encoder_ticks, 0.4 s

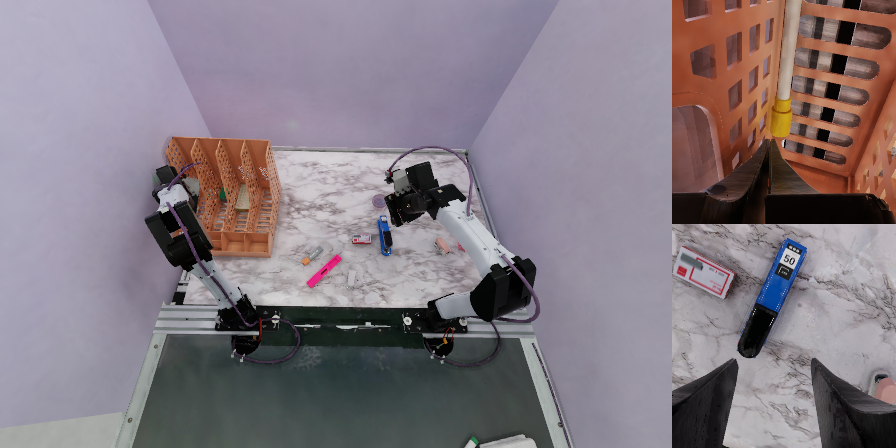R joints 21 79 72 -50 -5 -9, 298 -183 171, 45 26 -85, 51 -86 0, 51. L joints 32 110 80 -35 -6 32, 340 568 55, 29 31 -90, 8 -95 -30, 0. Camera -180 34 939, 50 -1 -86, 1 -100 2
2282,2950,2862,1474,1988,1950,51,2415,3300,2962,1647,1984,2416,0

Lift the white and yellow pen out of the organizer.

2282,2950,2862,1474,1988,1950,51,2414,3318,2945,1694,1990,2444,0
